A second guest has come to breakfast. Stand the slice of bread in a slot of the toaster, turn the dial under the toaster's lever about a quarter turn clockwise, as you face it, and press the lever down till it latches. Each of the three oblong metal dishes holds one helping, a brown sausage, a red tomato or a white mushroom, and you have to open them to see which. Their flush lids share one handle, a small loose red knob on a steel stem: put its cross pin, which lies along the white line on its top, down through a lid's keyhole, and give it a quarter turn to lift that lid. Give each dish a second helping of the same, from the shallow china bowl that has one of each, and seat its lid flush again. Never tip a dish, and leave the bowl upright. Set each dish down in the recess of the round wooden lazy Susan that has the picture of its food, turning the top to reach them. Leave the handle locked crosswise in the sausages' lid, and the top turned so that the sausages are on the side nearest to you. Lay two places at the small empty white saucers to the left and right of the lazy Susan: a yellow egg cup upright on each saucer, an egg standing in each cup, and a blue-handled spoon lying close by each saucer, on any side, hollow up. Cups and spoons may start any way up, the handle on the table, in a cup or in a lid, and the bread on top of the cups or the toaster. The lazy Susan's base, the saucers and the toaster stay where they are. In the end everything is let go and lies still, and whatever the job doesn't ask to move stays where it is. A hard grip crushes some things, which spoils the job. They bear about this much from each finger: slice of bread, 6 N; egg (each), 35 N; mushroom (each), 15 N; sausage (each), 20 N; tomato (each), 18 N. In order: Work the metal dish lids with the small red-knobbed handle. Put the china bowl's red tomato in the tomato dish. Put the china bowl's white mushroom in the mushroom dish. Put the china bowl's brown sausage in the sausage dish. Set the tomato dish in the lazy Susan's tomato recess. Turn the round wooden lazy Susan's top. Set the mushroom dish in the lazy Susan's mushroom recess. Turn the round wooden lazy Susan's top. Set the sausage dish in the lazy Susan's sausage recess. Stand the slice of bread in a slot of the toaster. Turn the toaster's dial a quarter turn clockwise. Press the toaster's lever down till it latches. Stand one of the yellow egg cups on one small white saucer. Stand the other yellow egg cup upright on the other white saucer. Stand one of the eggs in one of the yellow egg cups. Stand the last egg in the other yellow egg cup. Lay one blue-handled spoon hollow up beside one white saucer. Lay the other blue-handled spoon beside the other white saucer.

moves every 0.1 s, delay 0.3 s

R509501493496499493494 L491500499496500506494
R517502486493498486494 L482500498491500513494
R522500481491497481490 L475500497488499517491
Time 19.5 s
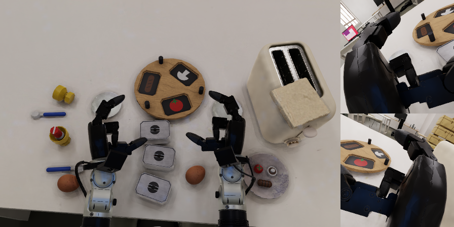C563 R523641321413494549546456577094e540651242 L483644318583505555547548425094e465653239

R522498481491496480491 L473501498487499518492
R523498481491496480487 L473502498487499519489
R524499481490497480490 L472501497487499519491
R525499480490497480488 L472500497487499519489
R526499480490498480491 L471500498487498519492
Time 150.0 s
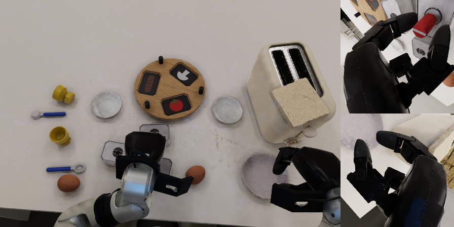C563 R565644284474597496488501599020e573633222 L496656294503600492472493404032e459647261

R500500500500500500505 L500499500500500500505
R500500500500500500505 L500499500500500500505
R500500500500500500505 L500499500500500500505
R500500500500500500505 L501500500500500500505
R500500500500500500505 L501500500500500500505
R500500500500500500505 L500500500500500500505
R500500500500500500505
R500500500500500500505
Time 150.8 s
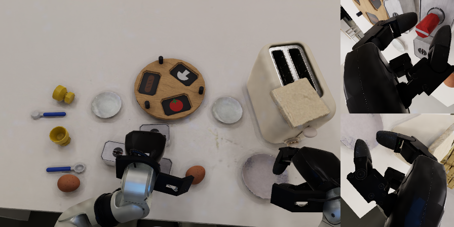C563 R565644284474597496488501599020e573633222 L497655295503600494473495404033e459647261

R500500500500500500505 L499491500500507500500
R500500500500500500505 L499482499500514500500
R500500500500500500505 L495480500499515497506
R500500500500500500505 L492484500498512494506
R500500500500500500505 L483493504497504489513
R500500500500500500505 L477499507497499485513
R500500500500500500505 L471506509496493481518
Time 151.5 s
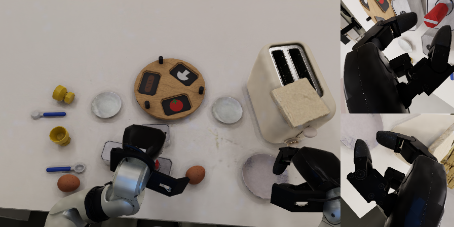C563 R565644284474597496488501599020e573633222 L495650295503600494460495408034e454644264

R500500500500500500505 L469508510496490479515e480503462
R500500500500500500505 L480504508498493486512e491504474
R500500500500500500505 L480502510500493488517
R500500500500500500505 L479504510500493489515
R500500500500500500505 L477507508498492488512
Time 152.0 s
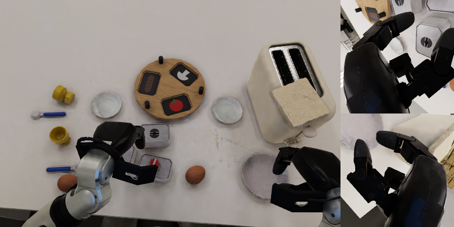C563 R565644284474597496488501599020e573633222 L484652298525596488466497406046e443642255

R500500500500500500505 L484503506499495492509
R500500500500500500505 L486502505500496494515
R500500500500500500505 L487503504499496494513
R500500500500500500505 L487504504499496494511
R500500500500500500505 L489503504499497495508
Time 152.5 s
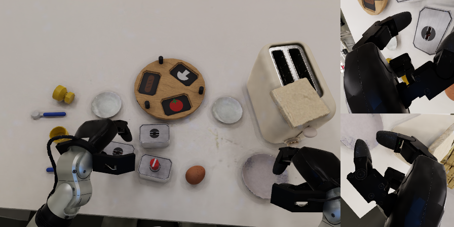C563 R565644284474597496488501599020e573633222 L477654301540591489474500403058e441643247

R500500500500500500505 L490502503499497495506
R500500500500500500505 L491502502499497495505
R500500500500500500505 L491503502499497495505
R500500500500500500505 L491502502499497496505
R500500500500500500505 L494501502500498497505
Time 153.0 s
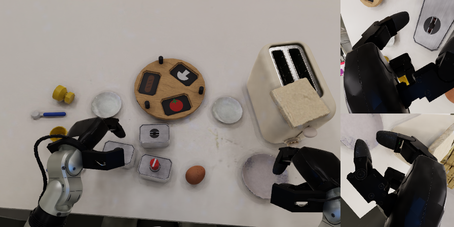C563 R565644284474597496488501599020e573633222 L472656303547588490479500402065e441643245

R500500500500500500505 L497500501
R500500500500500500505
R500500500500500500505
R500500500500500500505
R500500500500500500505
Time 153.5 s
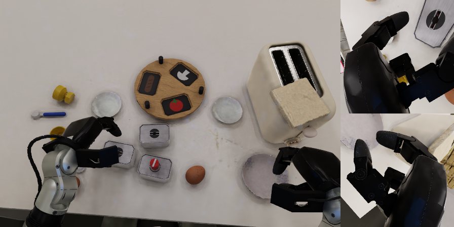C563 R565644284474597496488501599020e573633222 L470657304550586490481500402066e441643244

R500500500500500500505
R500500500500500500505
R500500500500500500505
R500500500500500500505
R500500500500500500505 L503507499
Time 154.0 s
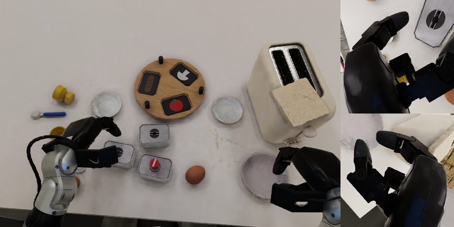C563 R565644284474597496488501599020e573633222 L470657304551585491482500402066e441643244

R500500500500500500505 L506514498
R500500500500500500505 L509517498
R500500500500500500505 L509517498
R500500500500500500505 L508514499
R500500500500500500505 L507513499
R500500500500500500505 L505508499500500501460
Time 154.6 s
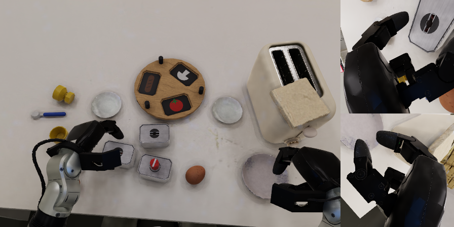C563 R565644284474597496488501599020e573633222 L472661303552585491483500402066e442644242

R500500500500500500505 L504504499500500501460
R500500500500500500505 L502502499500501500460
R500500500500500500505 L502501499500501500460
R500500500500500500505 L503501499499501500460
R500500500500500500505 L502501499499500500460
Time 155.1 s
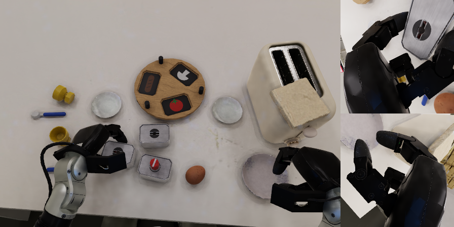C563 R565644284474597496488501599020e573633222 L473664303551585491483500401053e443645241

R500500500500500500505 L502499500
R500500500500500500505 L503497500
R500500500500500500505 L503492501
R500500500500500500505 L503487501
L501478501
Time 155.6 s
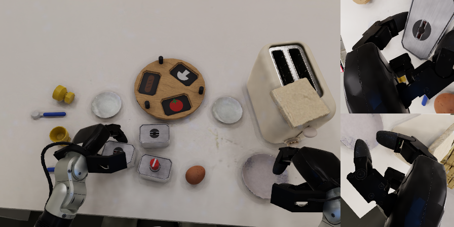C563 R565644284474597496488501599020e573633222 L473664303551585491483500401053e443645242

L499471500
L498477500
L498486501
L498494502
L498495502
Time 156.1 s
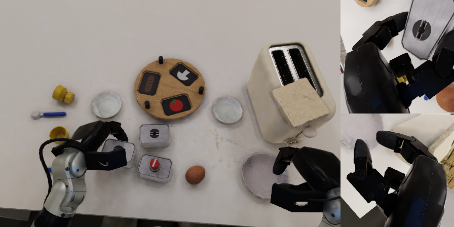C563 R565644284474597496488501599020e573633222 L474657303552585489482498402053e443645244

L498495502
L499496502
L499497502
L499498502
L500498501
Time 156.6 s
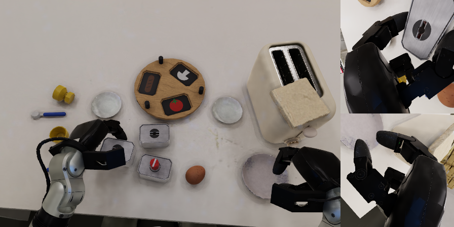C563 R565644284474597496488501599020e573633222 L474656303551585489482498402053e442644244

hold
hold
hold
hold
L511484514500496493490
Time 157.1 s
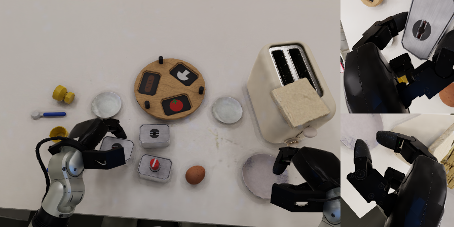C563 R565644284474597496488501599020e573633222 L474656303551585490482499402053e443644246

L522469528500492486490
L531461537500489482490
L531467536496488482490
L529480532494488487490
L527490529493488492490
L526496527493489495490
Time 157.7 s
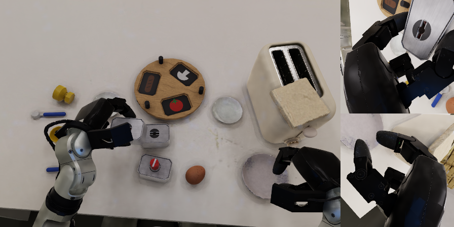C563 R565644284474597496488501599020e573633222 L484641315567574499493505400053e450643260

L527503529495489500490
L527510529495489503490
L525514526495490505490
L522520524496490509490
L520523522498490511490
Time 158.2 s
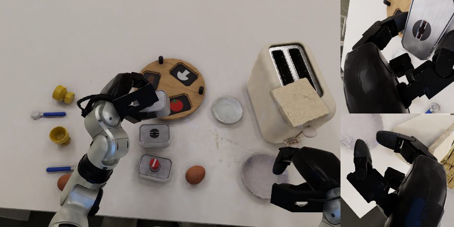C563 R565644284474597496488501599020e573633222 L497638328573568505509498400053e463638274

L518523519498491512490
L512514512500495509490
L509512510501497508490
L509511509501497508490
L512510509501498508490
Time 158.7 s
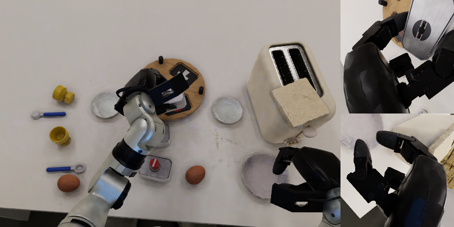C563 R565644284474597496488501599020e573633222 L505646336563577511524495403053e476635277

L510508507501499507490
Re500500500 L508504504501500504490e507495502
L508503503501501504490
L510502503502501504490
Re500500500 L509501503502501504490e506495502
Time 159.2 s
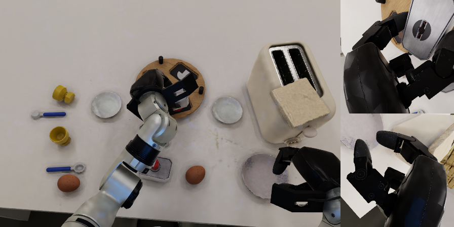C563 R565644284474597496488501599020e573633222 L506651339556581515530497405053e481633278

L510500503502502503490
Re500500500 L509498502502502502490e504495502
L509500502502502503490
L511501502501502503490
L510500503502501504490
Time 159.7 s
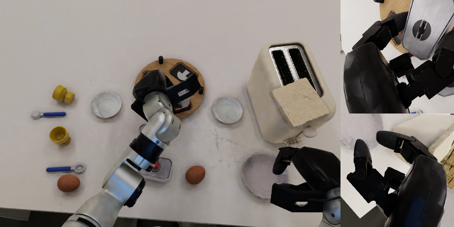C563 R565644284474597496488501599020e573633222 L507653340553583516532498405053e482632278

L508498502502502503490
L507497501502502502490
L507495500502503502490
L507495500502503502490
L507495500502503502490
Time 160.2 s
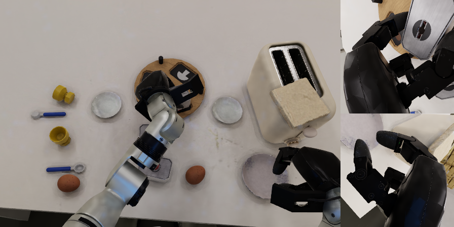C563 R565644284474597496488501599020e573633222 L508655341551584516533498406053e484630278

L506496500
L504498500
L502500500
hold
hold
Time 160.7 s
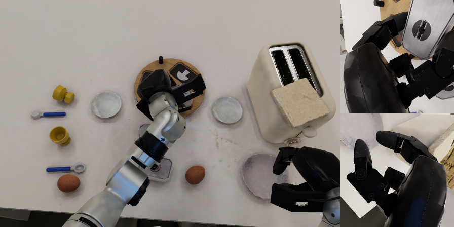C563 R565644284474597496488501599020e573633222 L509654341551585517532500405053e484630279

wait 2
L500502500
L500505499499500500490
Re500500500 L500505499e499499501
L500507499
Re500500500 L500506499e498500500
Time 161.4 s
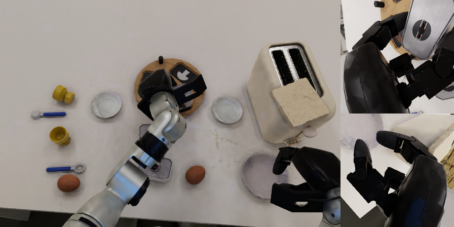C563 R565644284474597496488501599020e573633222 L510654341550585517531501405053e484630279

L498506500
L499506499
Re500500500 L497505500e498501500
L498506499
L498506499
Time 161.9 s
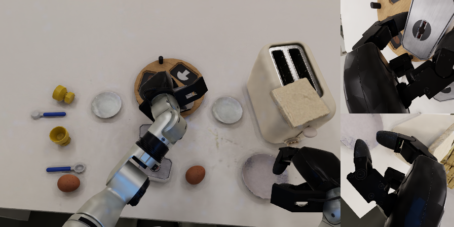C563 R565644284474597496488501599020e573633222 L511656341550585516531500405053e484630279

L497507500
Re500500500 L498506500e498501500
L498506500
L499507499
L498506500
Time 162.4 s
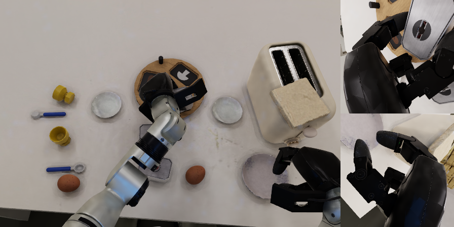C563 R565644284474597496488501599020e573633222 L510657341550585516531500405053e484630278

L498507500
L499505500499500500520
L499504499499499500520
L499503499498499499516
L499503499499499499510
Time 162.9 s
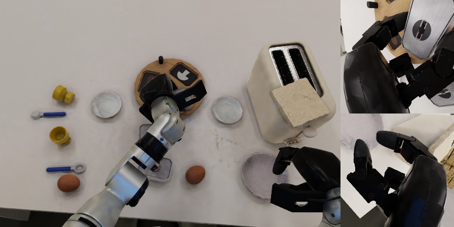C563 R565644284474597496488501599020e573633222 L510659341549585517530501405053e484630278

L498503499498499499507
L498503499498500499506
L499503498499500500505
L499502499499500500505
L499501500500499500505
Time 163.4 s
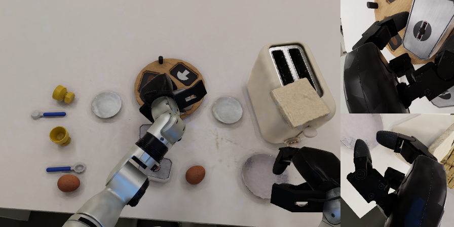C563 R565644284474597496488501599020e573633222 L510659341550585516531501405061e484630278

hold
hold
hold
hold
L496491499
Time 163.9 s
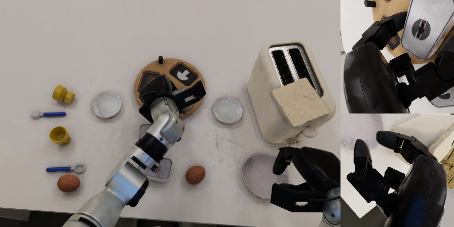C563 R565644284474597496488501599020e573633222 L510660341550585516531500405062e484631278

L493483498
L490475497
L487474496501501502500
L485478496501503504496
L485483496501505506500
L484491498502509510487
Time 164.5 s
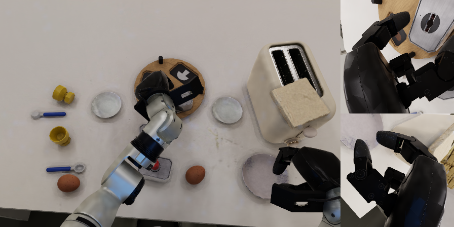C563 R565644284474597496488501599020e573633222 L506653340550585516531499405062e480630280

L482497501502511513488
L481503502503513516480
L481507503502514517484
L480508503502514518477
L479508504502514517483
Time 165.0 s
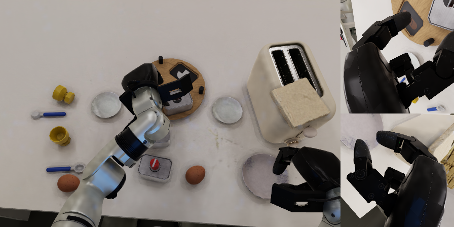C563 R565644284474597496488501599020e573633222 L499649340540591513521505402053e472630281

L480508503502513516477
L483507503502511513484
L486504502502509511490
L490502502502505507500
L491501502502503505486
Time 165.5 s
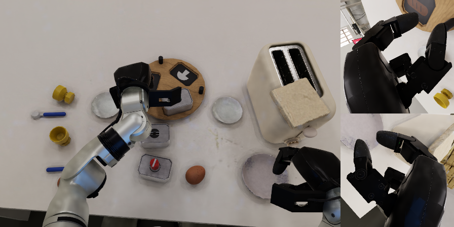C563 R565644284474597496488501599020e573633222 L490653342516598511496512401018e463629281

L490501503501503505486
L488501503501503506493
L488502503501503506500
L487501504502503506500
L488501504502502505500
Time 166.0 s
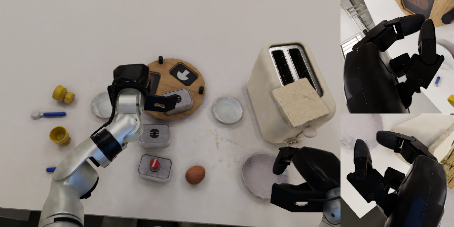C563 R565644284474597496488501599020e573633222 L487655342507599511486512402000e459629281

L490500503501501503500
L492500502
L493499502
L493499502
L493499502
